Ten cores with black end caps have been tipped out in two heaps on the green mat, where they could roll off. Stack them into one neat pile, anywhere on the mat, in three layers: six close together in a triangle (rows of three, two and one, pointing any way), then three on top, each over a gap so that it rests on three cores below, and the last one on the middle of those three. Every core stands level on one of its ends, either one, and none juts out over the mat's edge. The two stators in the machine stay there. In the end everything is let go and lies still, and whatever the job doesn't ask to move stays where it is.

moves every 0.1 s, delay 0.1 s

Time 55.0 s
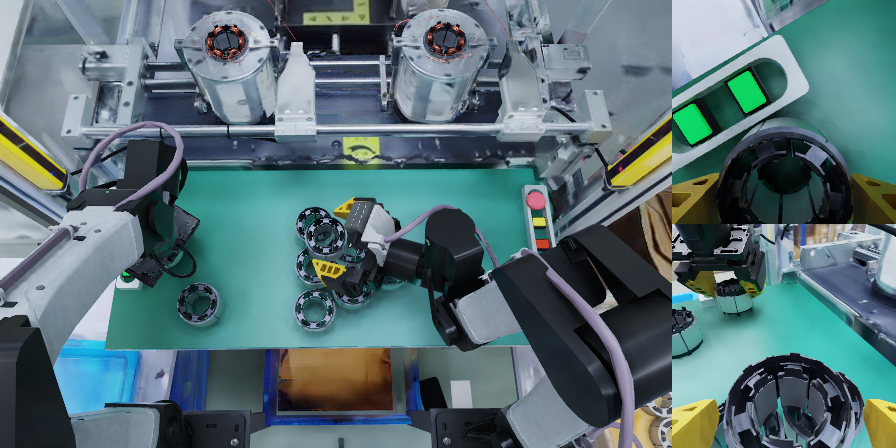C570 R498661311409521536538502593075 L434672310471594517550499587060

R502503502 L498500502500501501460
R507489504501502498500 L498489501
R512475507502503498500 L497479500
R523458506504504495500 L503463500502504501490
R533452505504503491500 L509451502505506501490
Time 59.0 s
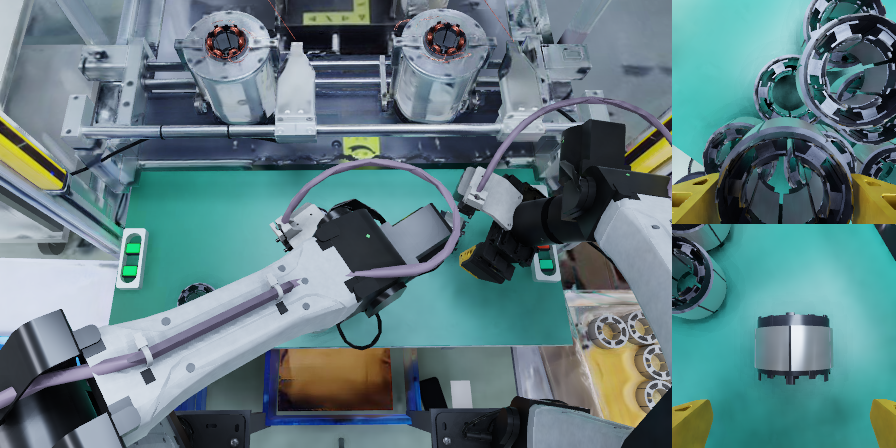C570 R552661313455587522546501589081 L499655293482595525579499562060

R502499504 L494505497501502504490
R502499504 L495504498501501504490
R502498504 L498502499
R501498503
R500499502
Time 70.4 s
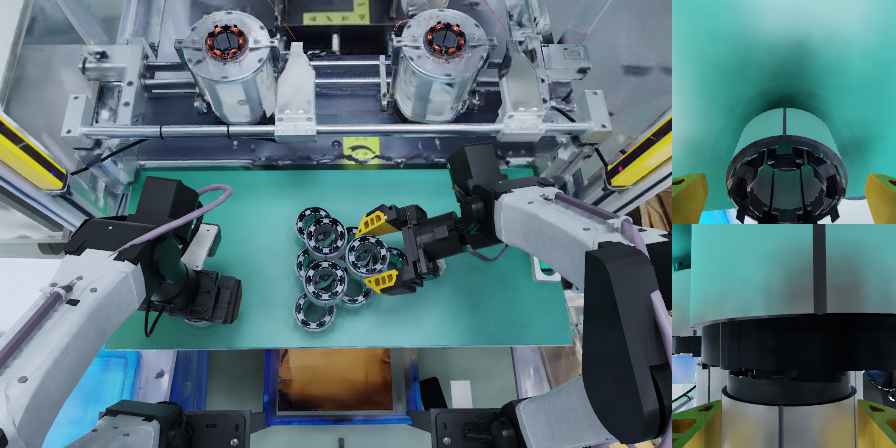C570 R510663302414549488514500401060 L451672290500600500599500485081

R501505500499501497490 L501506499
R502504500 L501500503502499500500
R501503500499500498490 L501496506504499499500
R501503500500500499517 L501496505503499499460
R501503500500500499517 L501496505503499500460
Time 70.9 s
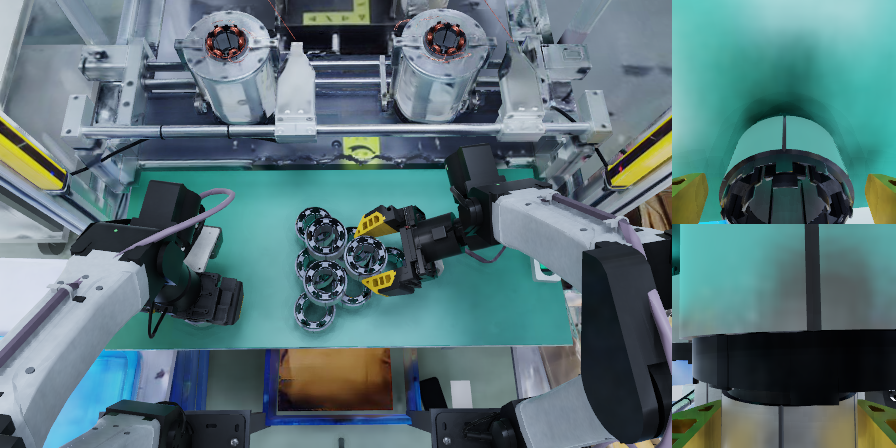C570 R510663301414549488513498401061 L451673290500600501599500485060

R501502500500500499514 L501496504503499500460
R502503500 L500496505503499500460
R502503500 L500496505503499500460
R502503500 L500496505503499500460
R506488508504501497500 L500483507504499500490
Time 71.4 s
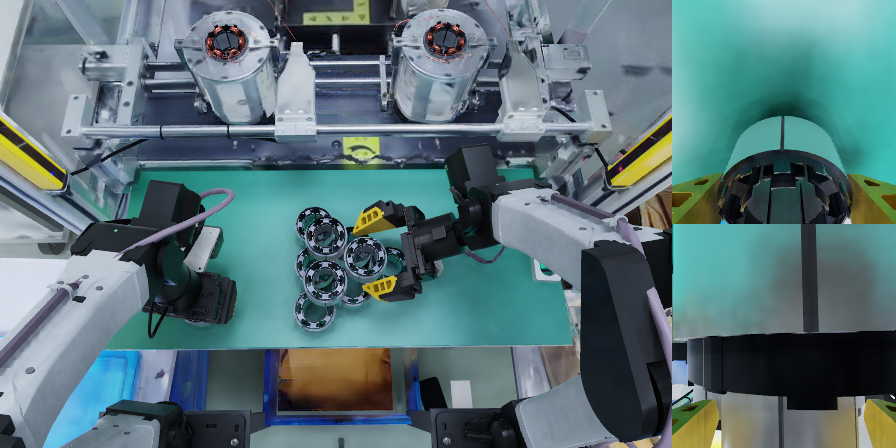C570 R510663301413548488513498401075 L452673290501600500599500485059

R511473515507502496500 L500470510505499500490
R516463517514497490500 L504455511506499500490
R520457519521493486500 L508446513506499500490
R525464515523490484500 L518448513506499499490
R530472512522490483500 L526455513505499499490
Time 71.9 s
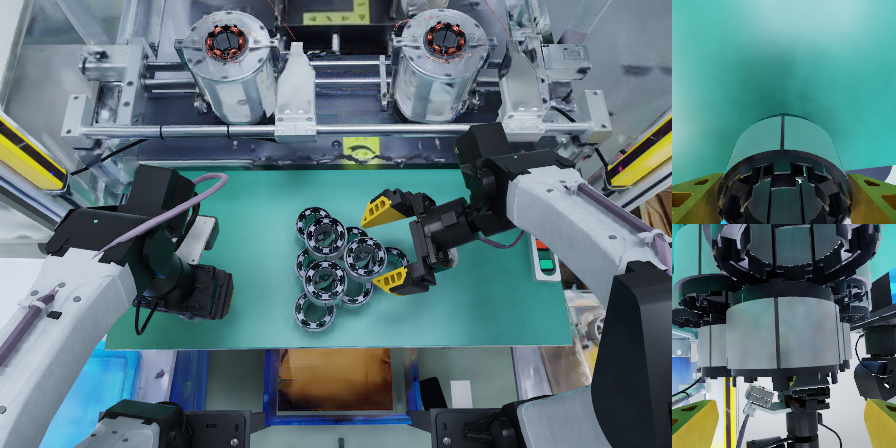C570 R514652302420558485518498402075 L454659291501600503599499484059

R530479511520491484500 L526463511504498499490
R532481510520490484510 L530469510503497499490
R535482508519489484510 L534473511501496499490
R533484508518490485505 L532477510500496499490
R534485508518489484506 L534479511500496499490
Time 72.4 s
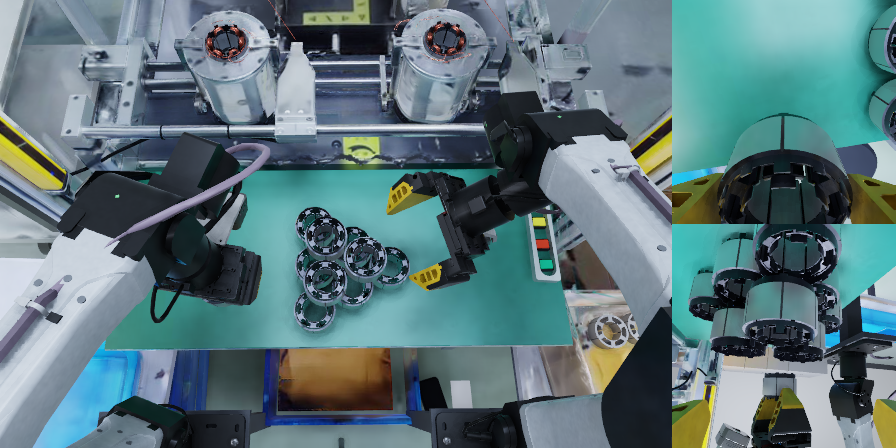C570 R524646302431571484528506404084 L465648293502600505598498482059

R536485506518489482506 L537479511501496499490
R532487506516491484500 L531483510501496499490
R533487505517490483500 L532484510501496499490
R535487504516488481500 L534483510500496499490
R538486504517487479500 L539483512501497499490
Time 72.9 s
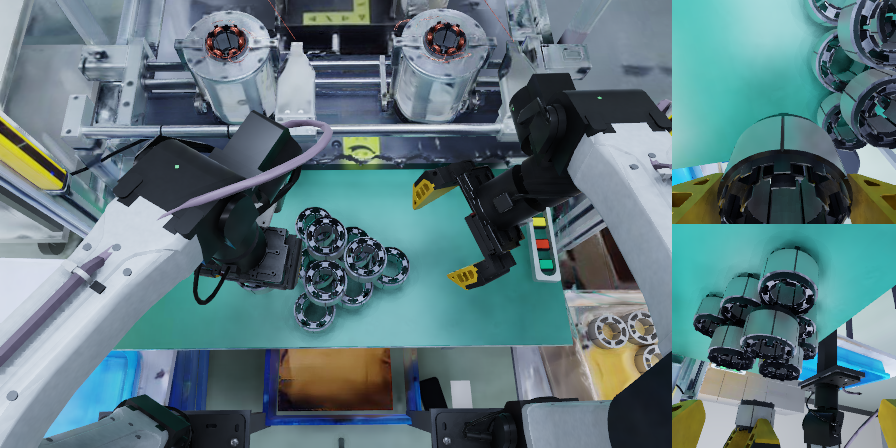C570 R535643302448584487542512410090 L480643296503600504598498483059

R538485505518486477500 L539483512501497498490
R537487504518486476500 L535484511501497498490
R536487504518486476500 L533485510501497499490
R535489502517486476500 L531486509501497499490
R533490502516486476500 L529488508501497499490
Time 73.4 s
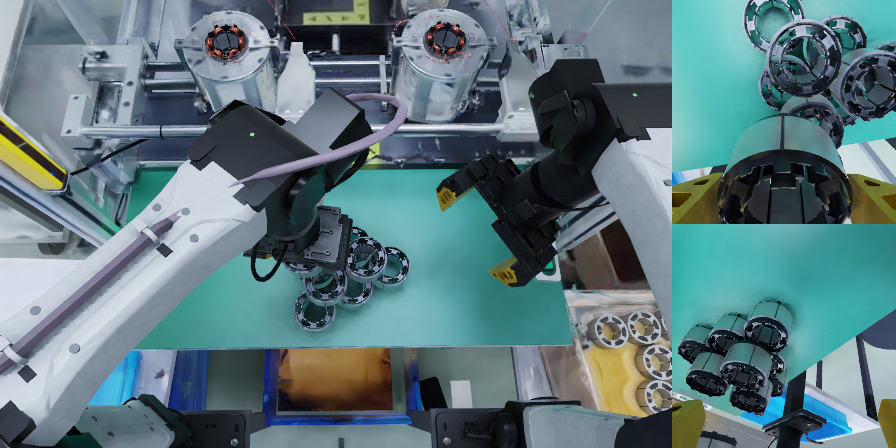C570 R546641302471596495559514420090 L494638300505600505599496483059

R532492501515486475500 L525491507
R530495501514485475500 L523494506
R530499499513485475500 L520497505499498500490
R529502498511486474500 L518500505
R527501498509488478500 L512506504499499501490
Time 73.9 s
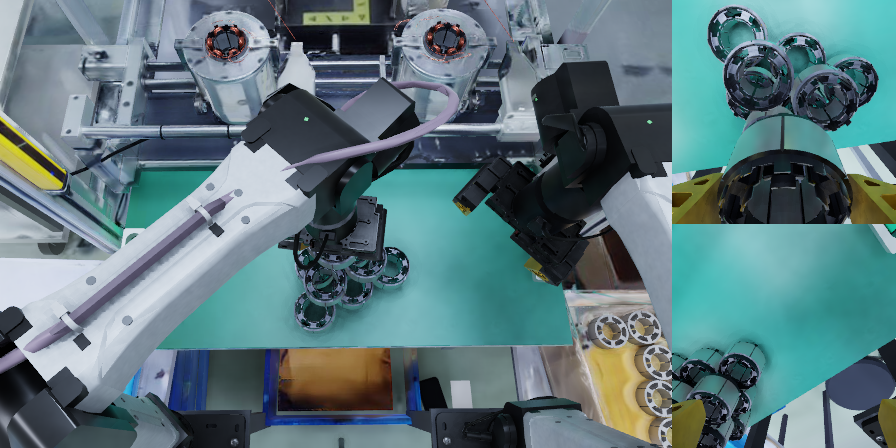C570 R554640302496600509575509434090 L502638303505600504599496485059

R525500499507491482500 L507509501498500502490
R523499500506493486500 L503510500
R517498500504496489500 L503507501
R515497499503497492500 L501509499498500502490
R514497500503499494500 L499511498497500503490
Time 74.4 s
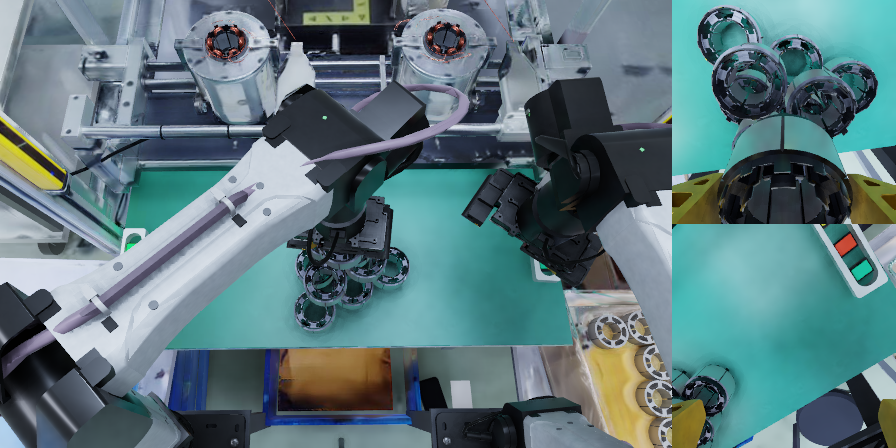C570 R559641302507599513581502441090 L503640303504600503599497485059

R513497500502499495500 L499514497497500503490
R514497500502499495500 L498514497497500503490
R514497500502500496500 L498513498498499503490
R514497500502500496500 L498512498498499502490
R512497500502500496500 L499509499
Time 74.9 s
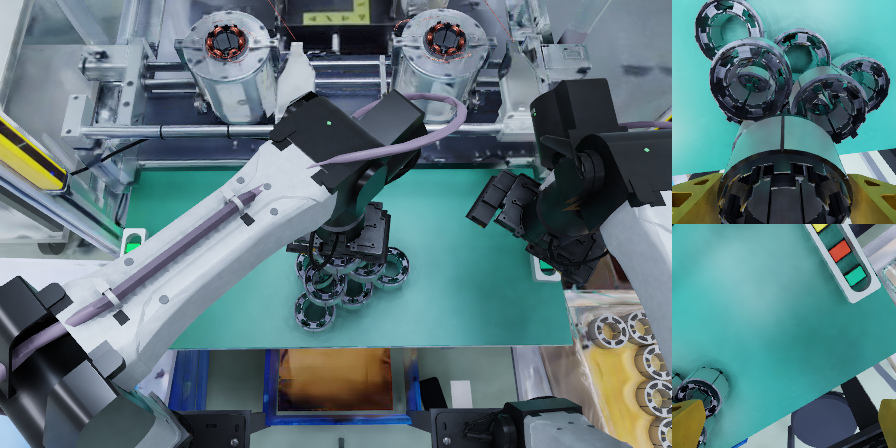C570 R561641302508599513581501442090 L503643302502600501599498485059

R510497500502500496500 L499507499
R509497500502500496500 L500505499
R509497500502500496500 L500505499
R509497500502500496500 L499505499
R508497500502500497500 L500504499
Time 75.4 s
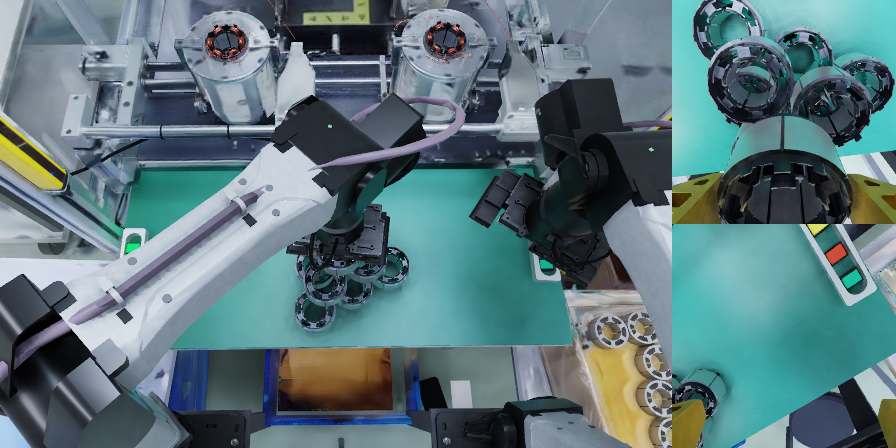C570 R562641302509599513582501442090 L503644302501600501599499486059

R505498500502500497500 L500504500
R503499500 L500503500
hold
hold
hold
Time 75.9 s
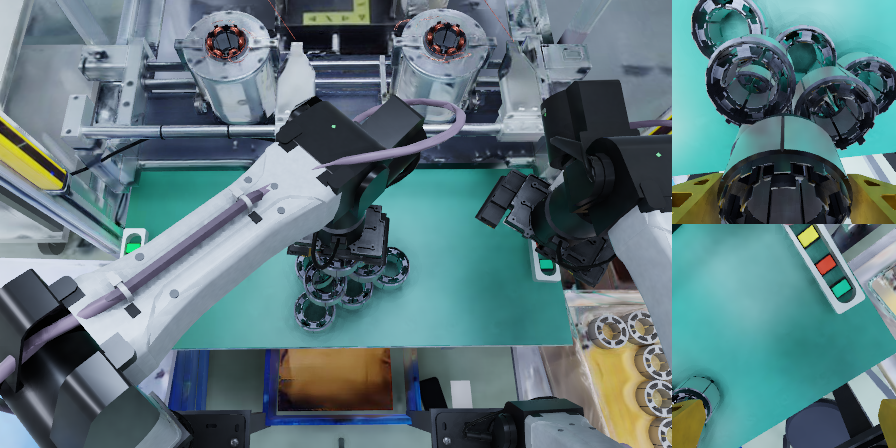C570 R564641302512598515582499442090 L503645302501600500599499486059

hold
L498503502
L497507505499500501490
L496510507
L497511507
L496508507
L495505505
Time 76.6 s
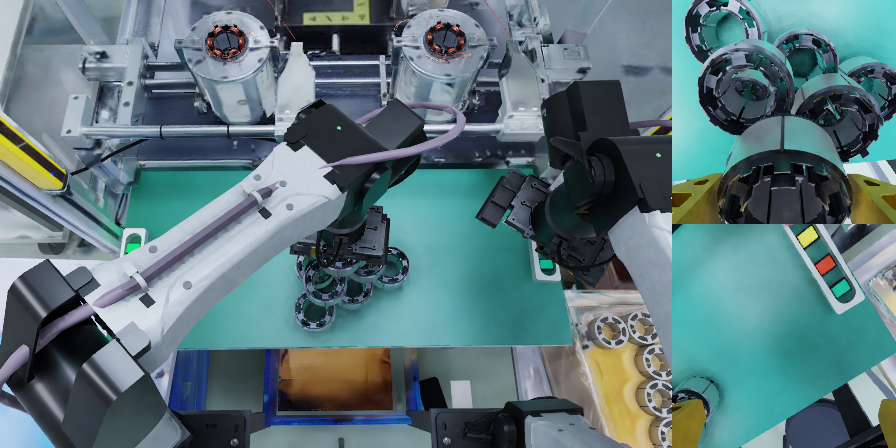C570 R564641302512598515582499442090 L503648303500600499599500487059

L496503504
L496502504
L499501502
L501501499499502500490
L500501499499502500518
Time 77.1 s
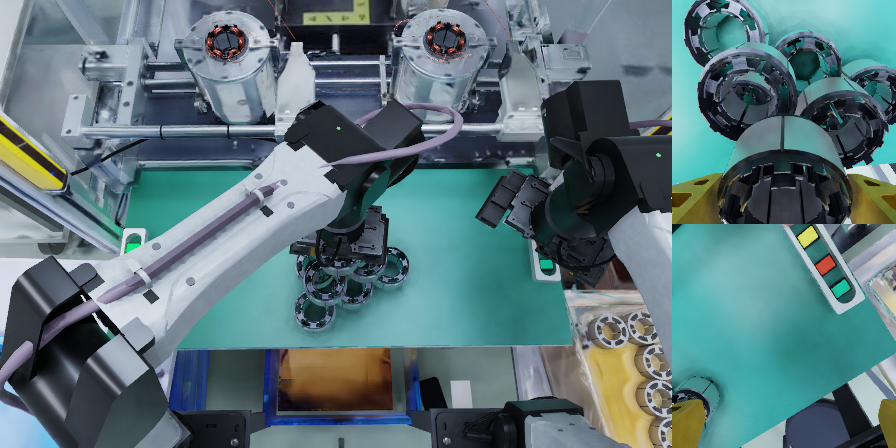C570 R564641302512598515582499442090 L503649303500600499599500487059

L500500500500502500518
L499500501500502500516
hold
hold
hold
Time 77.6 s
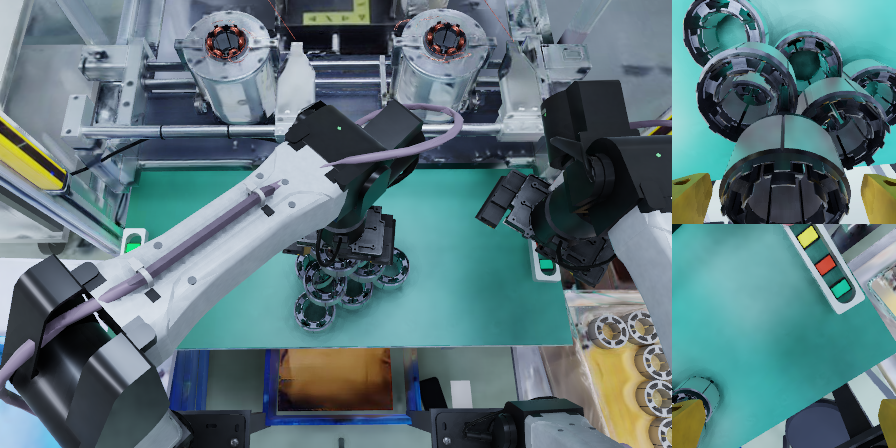C570 R564641302512598515582499442090 L503650303499600499599500486076

L502485503501502499500
L505471505502501498500
L505459506503501497500
L503457505502500498500
L487466500500500500505
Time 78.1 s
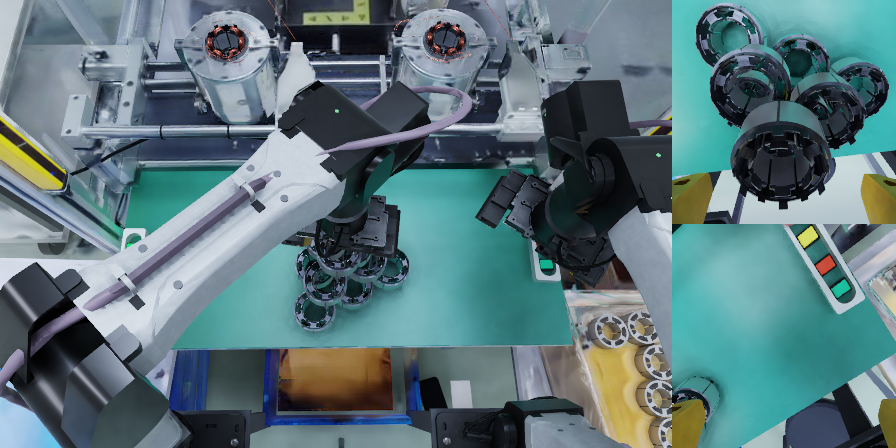C570 R564641302512598515582499442090 L503639303500600500599500485076

L475474500500500500505
L474483500
L470478501501500499509
L469478498501501499509
L468479499
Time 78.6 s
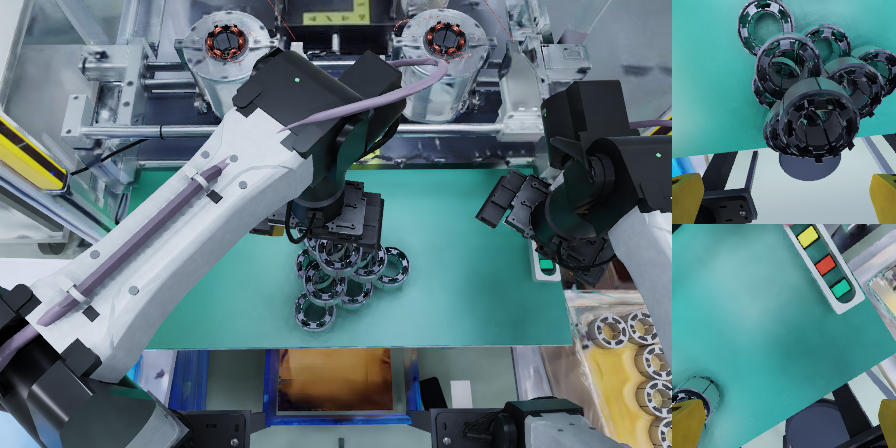C570 R564641302512598515582499442090 L494633304499600497599501486089

L478484499
L473481499502502499505
L464476499501501499505
L470478499
L485483500504502498500
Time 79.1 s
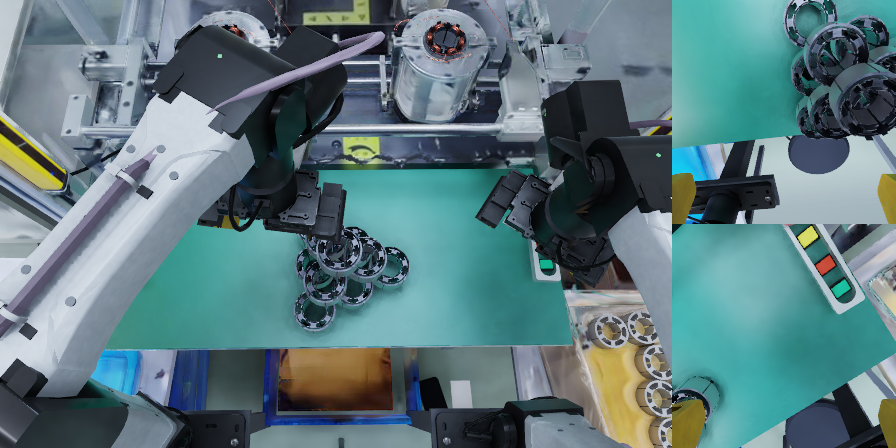C570 R564641302512598515582499442090 L482628304498600496599501487094

L496488501504503498500
L497490500503501499500
L497490500503500499500
L498490500503500499500
L498491500
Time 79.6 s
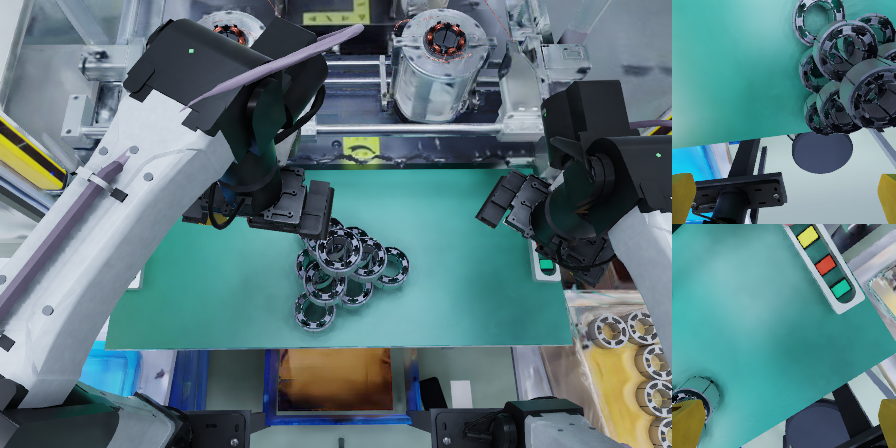C570 R564641302512598515582499442090 L482626304499600498599500484094

L498493501
L498497501
L498499501
hold
hold
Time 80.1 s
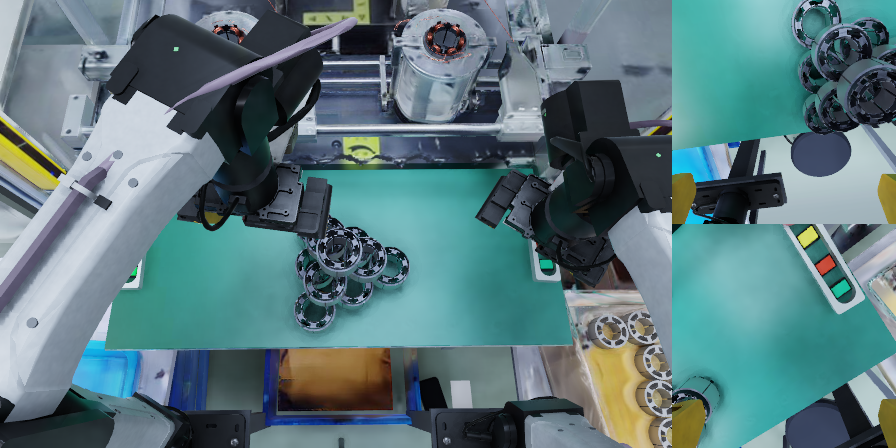C570 R564641302512598515582499442090 L481624304500600499599500484094

hold
hold
hold
hold
hold
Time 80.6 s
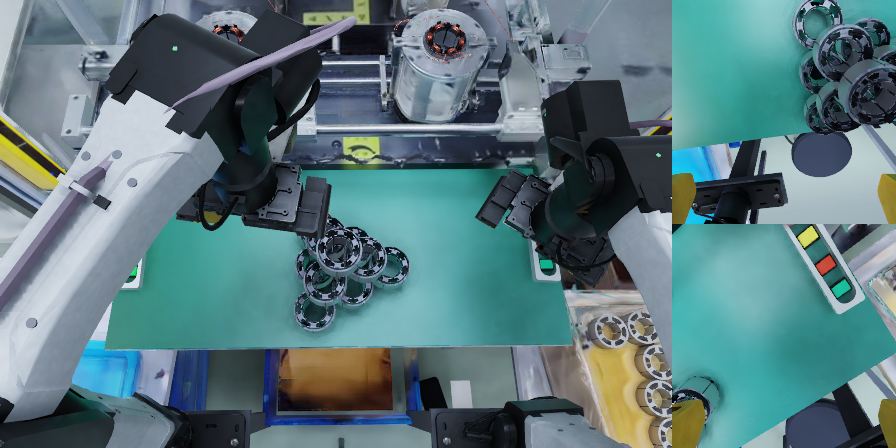C570 R564641302512598515582499442090 L481624304500600500599500484094

hold
hold
hold
hold
hold
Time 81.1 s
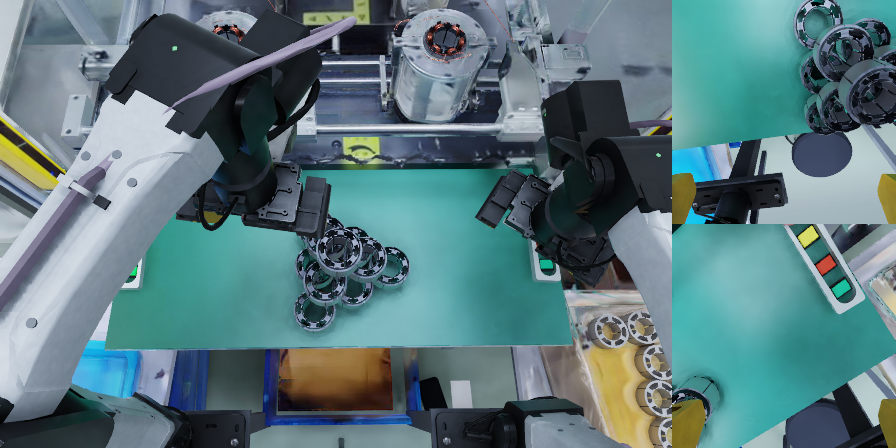C570 R564641302512598515582499442090 L481624304500600500599500484094

done
